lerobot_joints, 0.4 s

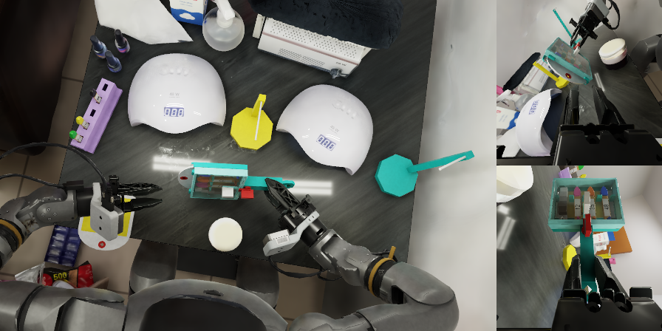R joints -47 -72 104 -15 -21 -3 -47, 231 -81 88, 61 76 -19, 33 -3 94, 18. L joints -3 79 -44 4 -13 -61 -18, 177 118 95, 28 -92 -26, -83 -10 -55, 20. Camera 146 30 859, 15 -9 -99, 17 -98 11
{"right_j1.pos": -47.4, "right_j2.pos": -71.8, "right_j3.pos": 104.3, "right_j4.pos": -14.9, "right_j5.pos": -20.6, "right_j6.pos": -3.2, "right_j7.pos": -47.2, "right_grip.pos": 22, "left_j1.pos": -2.8, "left_j2.pos": 79.5, "left_j3.pos": -43.6, "left_j4.pos": 4.4, "left_j5.pos": -12.8, "left_j6.pos": -60.6, "left_j7.pos": -17.7, "left_grip.pos": 24}

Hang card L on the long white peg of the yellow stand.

{"right_j1.pos": -42.9, "right_j2.pos": -71.6, "right_j3.pos": 104.9, "right_j4.pos": -8.9, "right_j5.pos": -28.4, "right_j6.pos": 0.0, "right_j7.pos": -58.9, "right_grip.pos": 0, "left_j1.pos": -8.3, "left_j2.pos": 76.0, "left_j3.pos": -51.4, "left_j4.pos": 7.3, "left_j5.pos": -28.8, "left_j6.pos": -58.9, "left_j7.pos": -31.0, "left_grip.pos": 24}
